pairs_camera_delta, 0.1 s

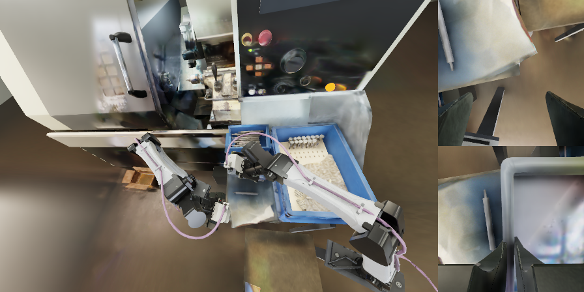R 120 139 659, -45 32 83, 19 -87 44, 7. L 4 290 627, 77 45 45, -26 87 -43, 82. Camera 805, -22 -49 -84

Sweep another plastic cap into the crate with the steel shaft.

R: position x=+4 y=+6 z=+30 rotation rx=+1.3 ry=+0.1 rz=-6.0 grip=-7 | L: position x=+0 y=+0 z=+0 grip=+1
